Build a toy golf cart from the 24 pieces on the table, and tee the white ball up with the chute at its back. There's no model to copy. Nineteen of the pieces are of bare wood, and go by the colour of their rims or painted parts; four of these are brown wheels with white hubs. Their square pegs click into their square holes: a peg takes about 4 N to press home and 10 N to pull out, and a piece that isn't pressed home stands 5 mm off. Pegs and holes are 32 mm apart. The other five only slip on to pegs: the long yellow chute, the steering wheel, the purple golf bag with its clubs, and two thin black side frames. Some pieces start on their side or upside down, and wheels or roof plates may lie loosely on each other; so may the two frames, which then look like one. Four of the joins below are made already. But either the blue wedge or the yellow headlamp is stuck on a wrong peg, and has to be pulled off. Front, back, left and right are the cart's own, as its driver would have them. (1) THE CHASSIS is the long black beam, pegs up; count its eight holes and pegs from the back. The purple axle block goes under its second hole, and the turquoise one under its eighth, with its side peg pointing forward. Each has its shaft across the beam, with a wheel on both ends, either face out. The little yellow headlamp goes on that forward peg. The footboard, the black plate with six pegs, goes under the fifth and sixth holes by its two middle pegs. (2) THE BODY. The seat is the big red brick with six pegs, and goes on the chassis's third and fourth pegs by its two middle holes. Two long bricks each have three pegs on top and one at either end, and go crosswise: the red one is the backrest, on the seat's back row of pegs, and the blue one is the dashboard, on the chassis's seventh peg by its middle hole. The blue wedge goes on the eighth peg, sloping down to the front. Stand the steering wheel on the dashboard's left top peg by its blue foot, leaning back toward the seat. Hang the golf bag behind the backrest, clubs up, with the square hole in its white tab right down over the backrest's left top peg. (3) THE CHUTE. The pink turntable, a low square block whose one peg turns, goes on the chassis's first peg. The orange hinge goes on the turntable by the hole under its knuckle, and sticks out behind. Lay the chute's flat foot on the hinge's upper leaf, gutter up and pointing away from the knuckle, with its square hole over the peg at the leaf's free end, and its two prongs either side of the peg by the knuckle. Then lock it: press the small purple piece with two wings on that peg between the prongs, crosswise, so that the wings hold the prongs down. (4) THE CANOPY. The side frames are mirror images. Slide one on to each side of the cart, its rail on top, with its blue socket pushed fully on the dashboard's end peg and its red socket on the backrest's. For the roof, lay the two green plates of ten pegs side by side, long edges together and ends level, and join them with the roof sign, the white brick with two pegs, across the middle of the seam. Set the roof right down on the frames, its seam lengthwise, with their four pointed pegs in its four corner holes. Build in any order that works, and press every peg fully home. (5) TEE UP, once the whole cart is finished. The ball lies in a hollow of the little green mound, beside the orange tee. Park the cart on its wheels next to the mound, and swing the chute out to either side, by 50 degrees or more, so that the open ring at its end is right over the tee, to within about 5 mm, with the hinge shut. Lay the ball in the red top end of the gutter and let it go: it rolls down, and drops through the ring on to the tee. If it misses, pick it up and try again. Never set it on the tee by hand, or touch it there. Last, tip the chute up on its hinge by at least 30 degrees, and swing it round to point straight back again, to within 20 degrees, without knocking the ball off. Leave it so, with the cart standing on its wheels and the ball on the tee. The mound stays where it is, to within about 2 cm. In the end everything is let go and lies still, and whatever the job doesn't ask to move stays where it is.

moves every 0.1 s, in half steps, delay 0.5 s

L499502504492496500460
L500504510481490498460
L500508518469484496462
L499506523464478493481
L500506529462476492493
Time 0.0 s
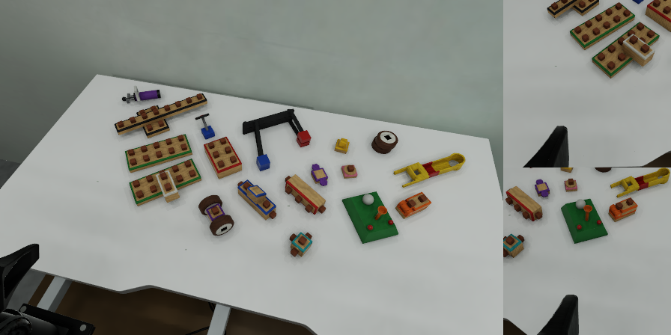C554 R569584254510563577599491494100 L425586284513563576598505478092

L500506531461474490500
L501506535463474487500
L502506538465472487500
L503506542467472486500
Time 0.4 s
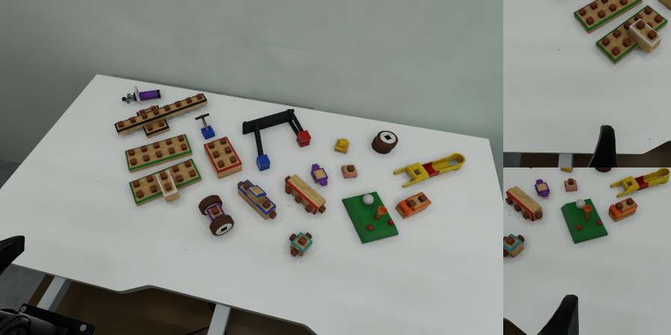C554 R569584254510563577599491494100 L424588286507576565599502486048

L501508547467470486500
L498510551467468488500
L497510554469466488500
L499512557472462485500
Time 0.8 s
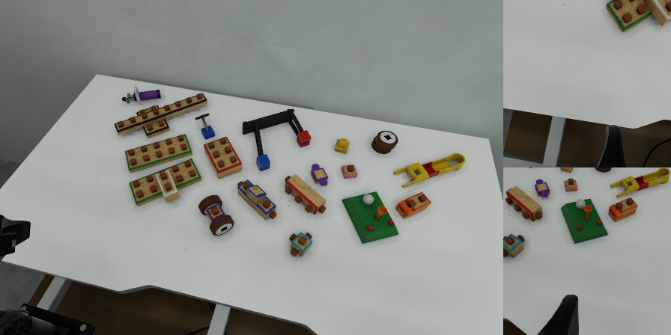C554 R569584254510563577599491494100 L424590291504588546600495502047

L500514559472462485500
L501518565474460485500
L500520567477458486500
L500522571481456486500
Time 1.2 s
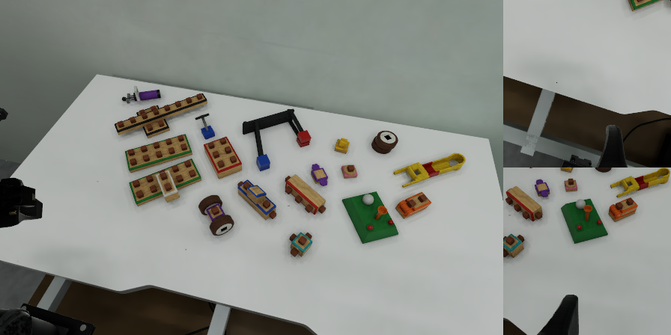C554 R569584254510563577599491494100 L424592297502595530598492517047

L499522574481456486500
L500524578483454487500
L498524580485454487500
L498528580487452488500
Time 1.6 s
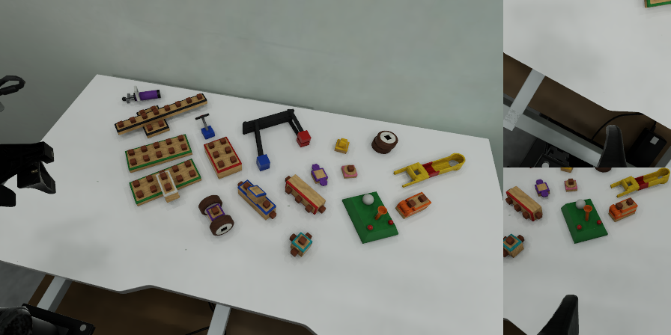C554 R569584254510563577599491494100 L423595307504599515592490539047

L498530582489452488500
L499530584489450488500
L497532586491450487500
L497532586493450487500
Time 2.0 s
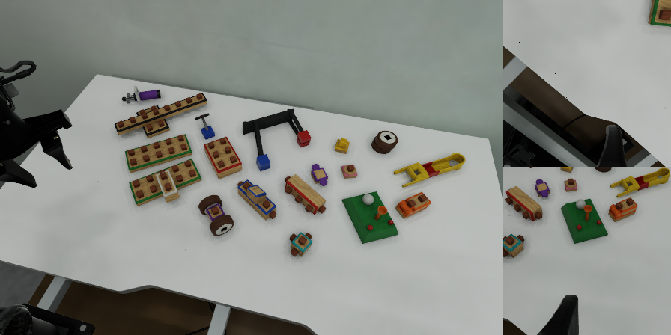C554 R569584254510563577599491494100 L423600319508600504579491561047

L497534586494450489500
L500522559496466493500
L500524559496466493500
L498528568496462491500
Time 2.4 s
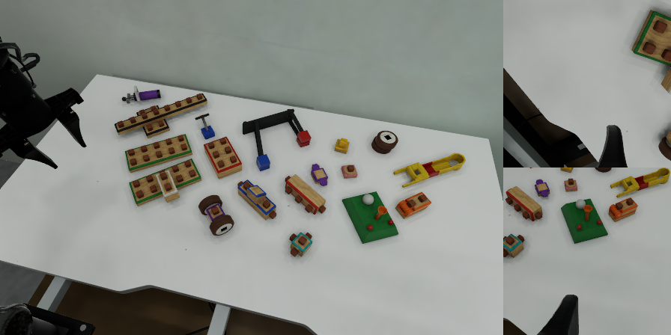C554 R569584254510563577599491494100 L422606334513599500557492582047

L497522556496468493500
L498526560498466492500
L498528568498462490500
L498524558498468492500
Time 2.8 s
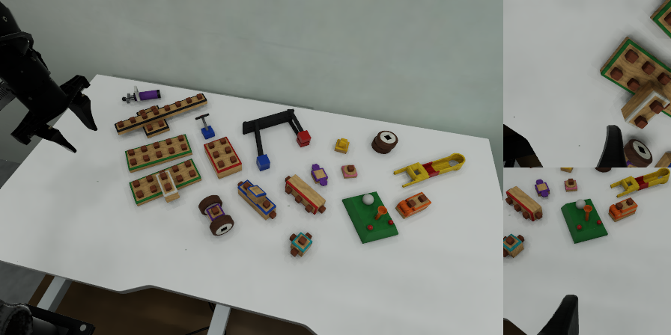C554 R569584254510563577599491494100 L422610343516599500541493591047

L498528560498464492500
L498530568498462490500
L498526558500468492500
L498530560500466492500
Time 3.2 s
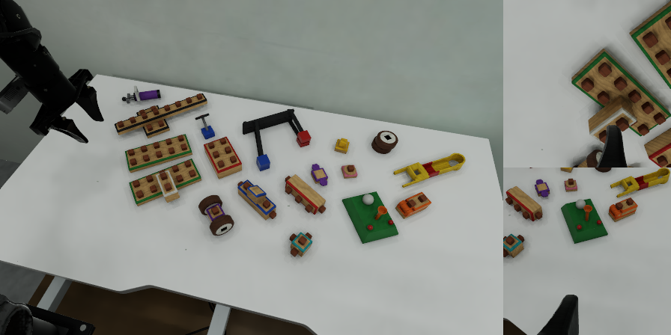C554 R569584254510563577599491494100 L421615355520598502520494598047

L497534566500462490500
L498528560500466492500
L496532562500466490500
L498536568500464490500
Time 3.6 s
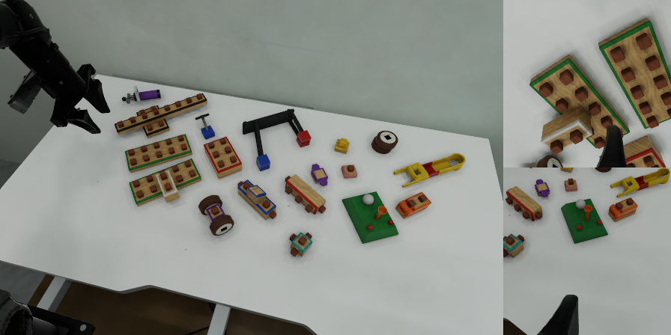C554 R569584254510563577599491494100 L421620364522597505503494600047

L498532558500468490500
L498538558500466490500
L496542562500466488500
L496542562502468489500
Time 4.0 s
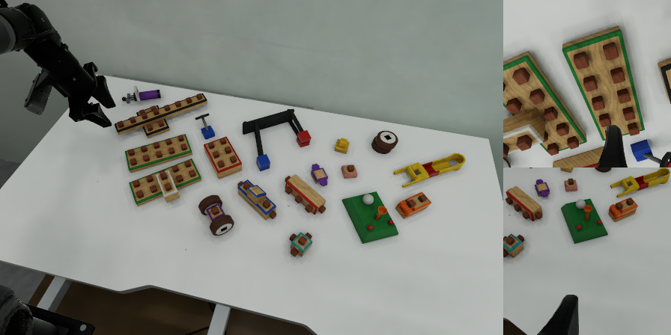C554 R569584254510563577599491494100 L421625372524597509487494599047

L496542548500474490500
L497538535498480492500
L497534527499484494500
L498528521499486494500
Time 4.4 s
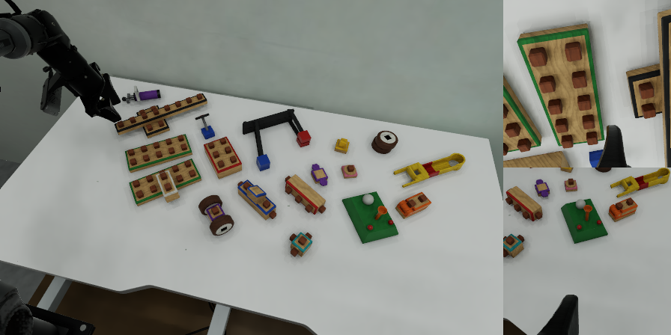C554 R569584254510563577599491494100 L420632384527595514467495594047

L499522516499488494500
L499518516499490496500
L499516515501492496500
L498514513501492496500
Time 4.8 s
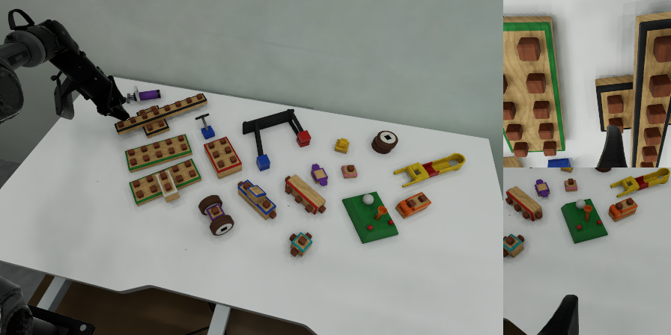C554 R569584254510563577599491494100 L420639389528595516458497591047

L498514513499492496500
L498514513499492496500
L498508509499494496500
L499504504
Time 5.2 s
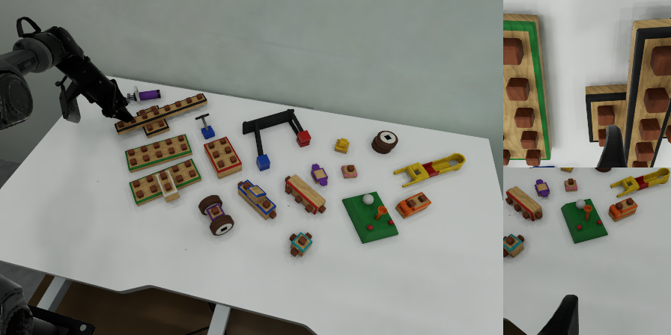C554 R569584254510563577599491494100 L420642391529594517454498589047

hold
hold
hold
hold
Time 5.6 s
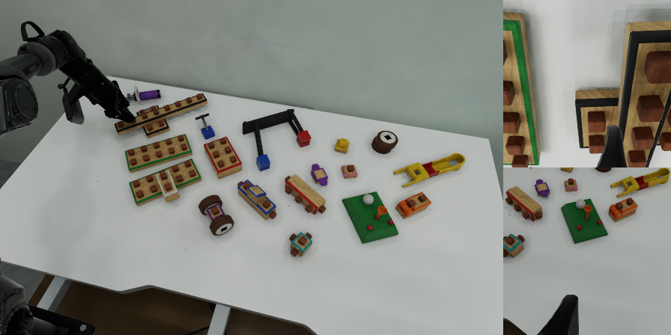C554 R569584254510563577599491494100 L420644393529594517452498588047

hold
hold
hold
hold
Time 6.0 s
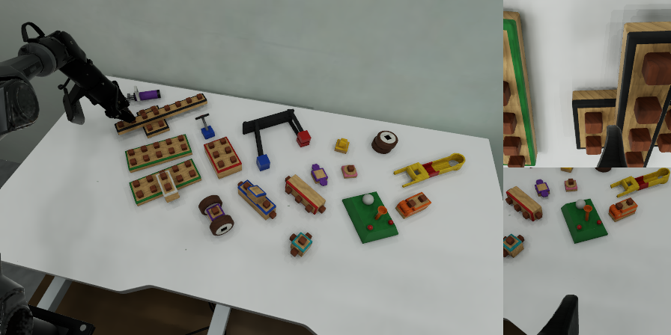C554 R569584254510563577599491494100 L419644393529594518451498587047

L508516498
L514528499
L518534500498502500500
L514530499
L515524501
L512518508
L512516510
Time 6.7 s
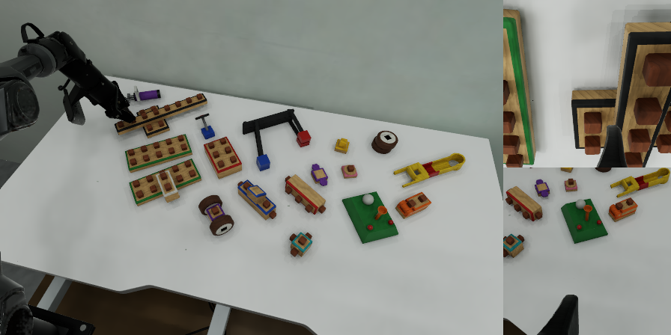C554 R569584254510563577599491494100 L420646393530594517450500587047

L510518510
L512518510
L512516510
L510512510
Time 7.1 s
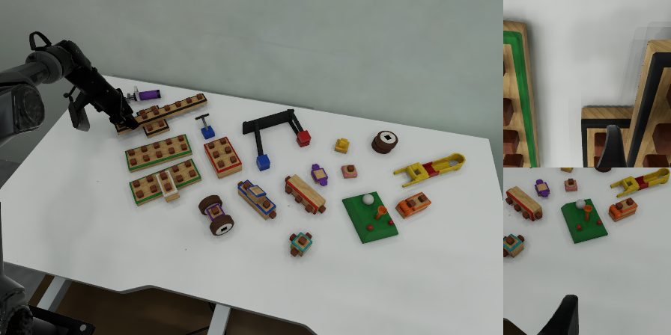C554 R569584254510563577599491494100 L421651392530594515451502587047

L508506509
L506500507
L506498507
L506498507
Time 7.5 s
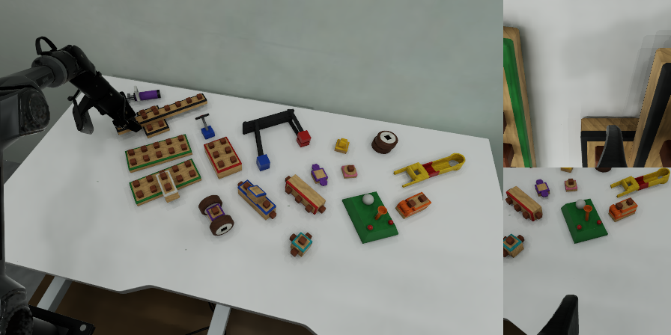C554 R569584254510563577599491494100 L422653392530594515451502587047

L507498507
L505498505
L503498504
hold
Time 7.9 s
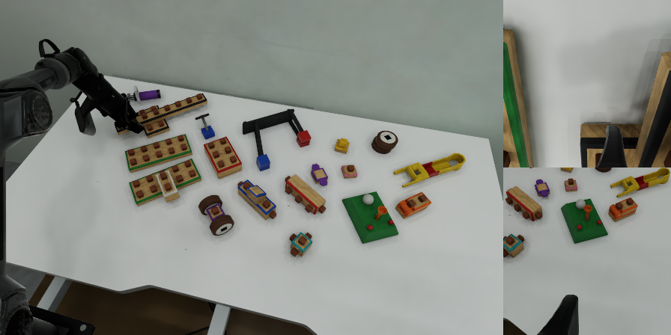C554 R569584254510563577599491494100 L422654393530594516451501587047

hold
L500500500500500500460
L500500500500500500460
L500500500500500500468
L500500500500500500470
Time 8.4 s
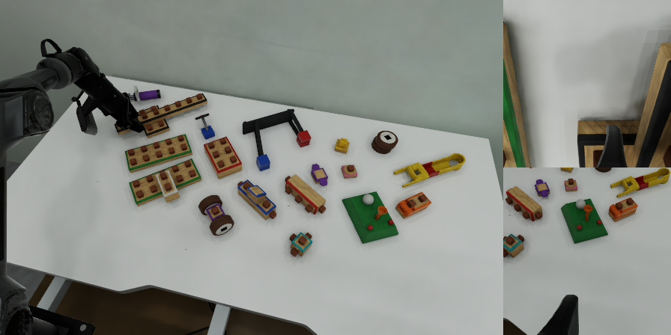C554 R569584254510563577599491494100 L423654393530594516451500587047

L500500500500500500470
L500500500500500500470
hold
hold
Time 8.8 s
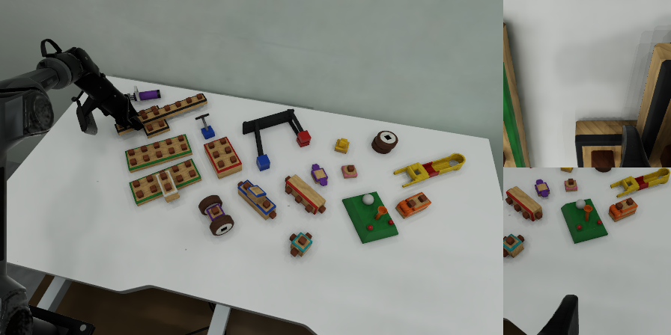C554 R569584254510563577599491494100 L423654393530594516451500587031

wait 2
L502472498
L503442495
L528416476498508500490
L551400459500518500490
L564418446500524502490
L568442443500526502490
L566458444500524502490
L563468446502522502490
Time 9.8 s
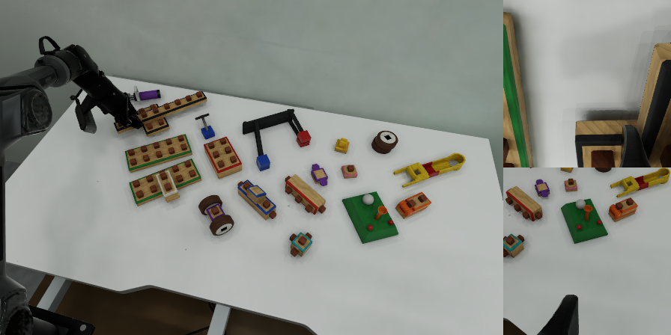C554 R569584254510563577599491494100 L425647392530594516452501588031

L563468450502522500490
L564470452504524499490
L567472449504524499490
L569474447504524499490
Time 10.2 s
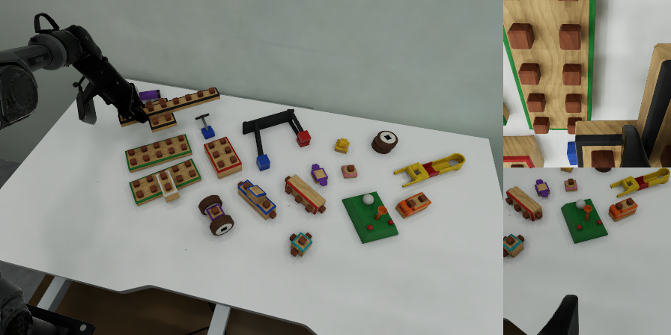C554 R569584254510563577599491494100 L435638383532594511462502593031

L569476447504522499490
L569478449504522499490
L567480449504522499490
L567482448502524500490
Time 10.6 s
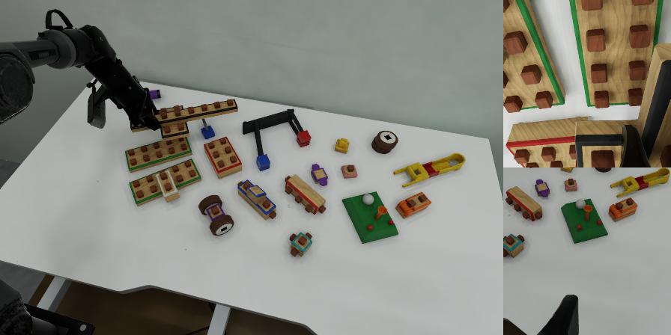C554 R569584254510563577599491494100 L446634374533594507474502597031

L566484446502524500490
L568486445502524500490
L569486447504522497490
L569486447504522497490
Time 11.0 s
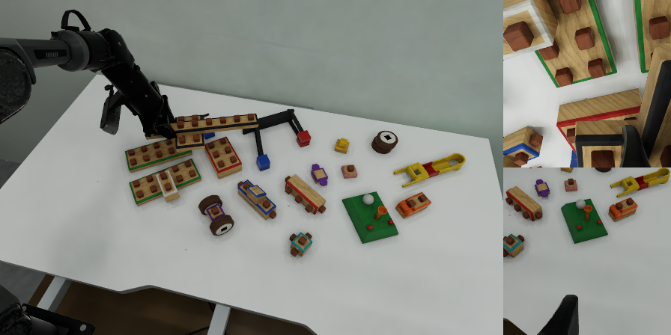C554 R569584254510563577599491494100 L457632365533594503486502599031

L568488445504522497490
L568488445502524500490
L568490445502524500490
L568492445502524500490
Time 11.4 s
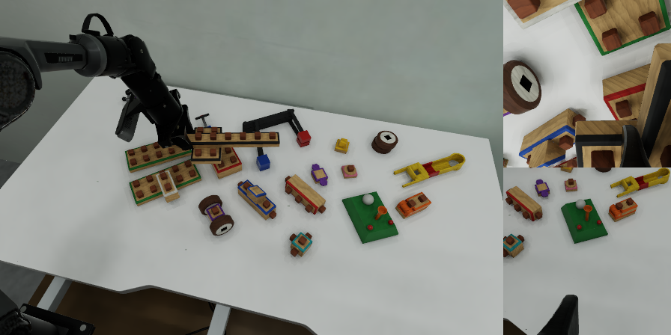C554 R569584254510563577599491494100 L469630356533594498500502600031

L566492446502522500490
L564494446502522500490
L564494446502522500490
L564496444502522500490
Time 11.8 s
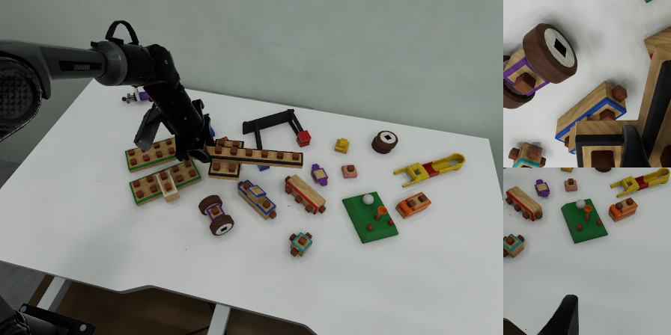C554 R569584254510563577599491494100 L482629346533594494514501599031

L564498444502522500490
L564500446502522500490
L564502446502520500490
L567504448500520500490
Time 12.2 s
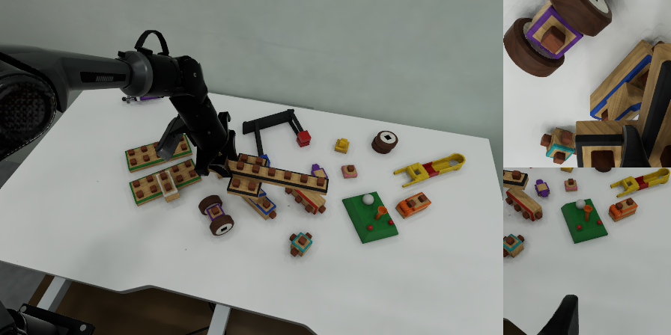C554 R569584254510563577599491494100 L494629336532594490528501596031

L567508449500522500490
L567508449502522500490
L565510450502522500490
L565512448500522502490
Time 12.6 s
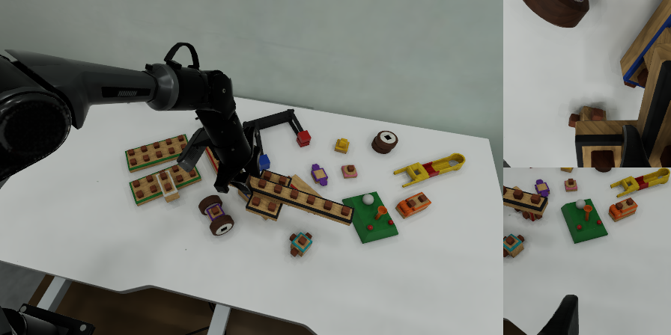C554 R569584254510563577599491494100 L505629327531594486539501592031

L565514448500522502490
L561520447500522502490
L557524448500522502490
L552524453501520504490
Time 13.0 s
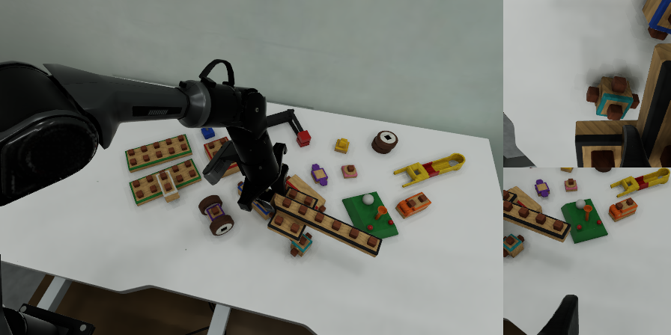C554 R569584254510563577599491494100 L515631319531594483549500587031

L536518466501516504490
L522524479501512504490
L512528489500508502490
L507532493500506502490
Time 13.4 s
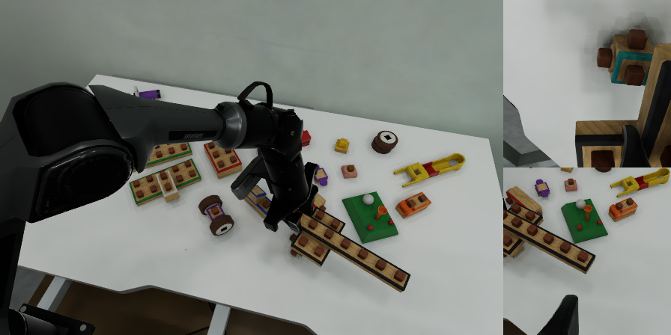C554 R569584254510563577599491494100 L527634310529594480559499581031

L507528494
L509522496
L512516498502506498490
L512512500
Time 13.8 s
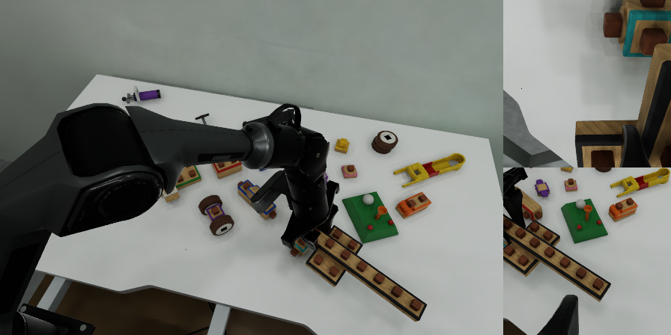C554 R569584254510563577599491494100 L532638305526594478564500577031

L512512498
L512512498
L510510498
L508504498
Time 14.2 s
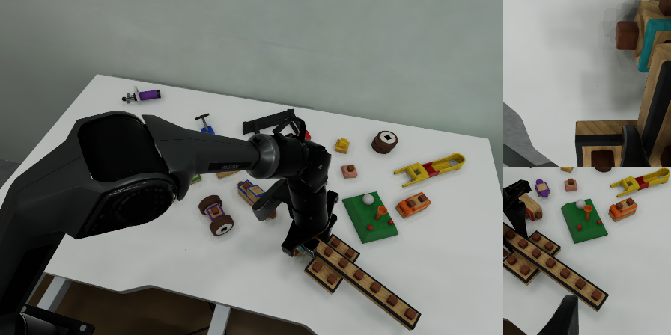C554 R569584254510563577599491494100 L532643304524594477566502575031

L506500501
L506498501
L504498501
L504498501
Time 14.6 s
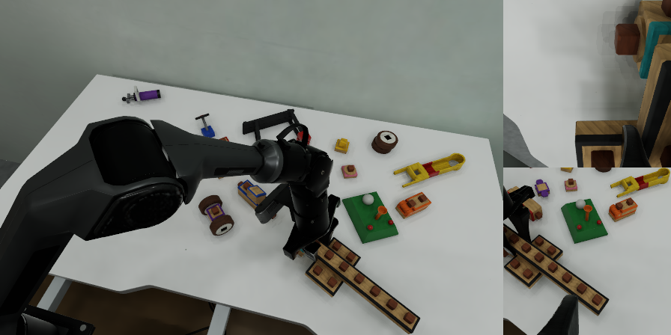C554 R569584254510563577599491494100 L533646303524594477566502575031

L504498501
hold
hold
hold
hold
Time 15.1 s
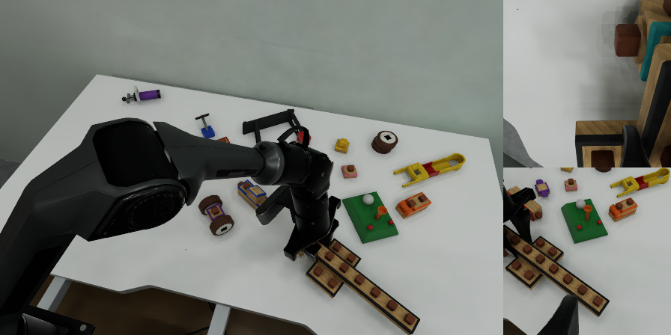C554 R569584254510563577599491494100 L534646303525594477567501575031

L502502500
L504504499
L504506499
L502508500
L500506500
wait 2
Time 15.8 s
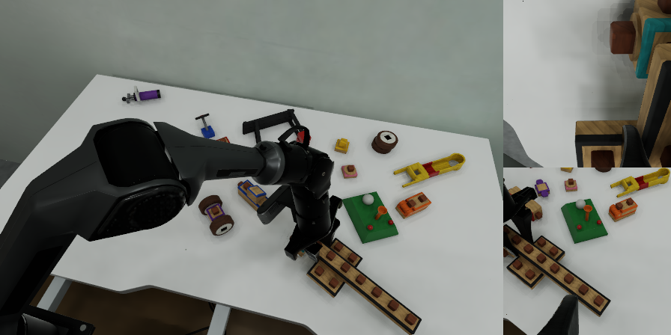C554 R569584254510563577599491494100 L534646303525594477567500574031

hold
L500504500
L500506500
L500508502
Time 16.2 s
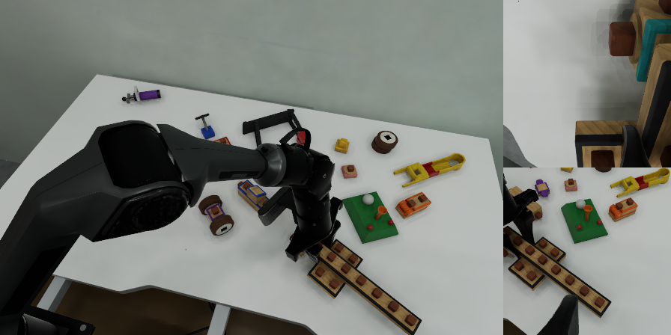C554 R569584254510563577599491494100 L535647303525594477567500574031

L500510502
L498508502
L498504502
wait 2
L491518498499500504490
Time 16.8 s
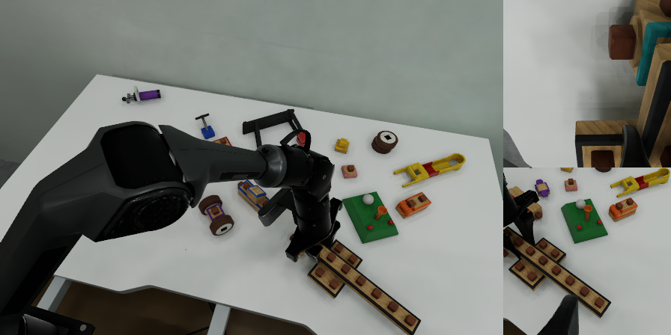C554 R569584254510563577599491494100 L535648303525594477567501574031

L487536495497500507490
L487534495497500505490
L482538493495502507490
L478542490496502509490
L478538492496500509490
L480536492496500509490
